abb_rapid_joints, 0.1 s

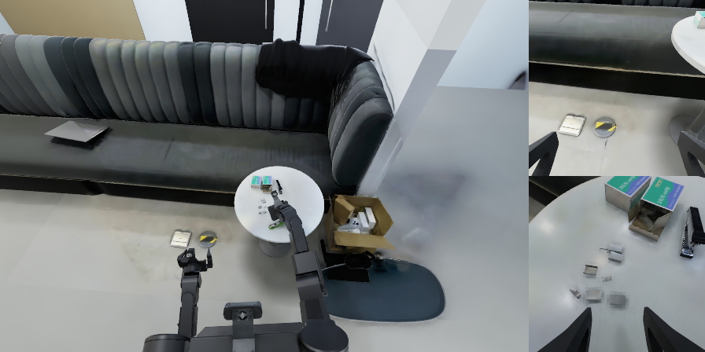R joints -42 5 12 -57 -15 20 50, 659 -123 75, 66 33 -67, 45 -89 0, 42. L joints -4 -6 1 106 5 1 -32, 447 237 65, 94 2 -35, 1 -100 -1, 99. Camera -50 -46 1229, 62 -3 -78, -5 -100 0
T_ROB_R: MoveAbsJ [-41.6,5.4,11.8,-56.6,-14.8,19.6,50.0], vmax, fine, tool0;
T_ROB_R: g_MoveTo 41.9;
T_ROB_L: MoveAbsJ [-4.0,-5.7,1.5,105.5,4.9,0.8,-32.1], vmax, fine, tool0;
T_ROB_L: g_MoveTo 99.2;

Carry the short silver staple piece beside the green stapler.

T_ROB_R: MoveAbsJ [-48.0,2.6,14.0,-43.0,-12.1,19.4,44.4], vmax, fine, tool0;
T_ROB_R: g_MoveTo 33.7;
T_ROB_L: MoveAbsJ [-3.8,-5.9,1.6,105.7,5.1,0.8,-32.4], vmax, fine, tool0;
